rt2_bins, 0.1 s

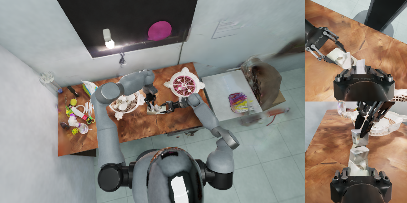R 450 -21 26, -1 82 -57, 100 1 0, 54. L 448 53 95, -37 -9 -92, -55 82 14, 24. Camera 48 44 1239, 36 0 -93, -4 -100 -2

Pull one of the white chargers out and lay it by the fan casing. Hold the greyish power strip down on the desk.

0 128 128 128 128 128 128 221 123 142 126 130 122 129 255
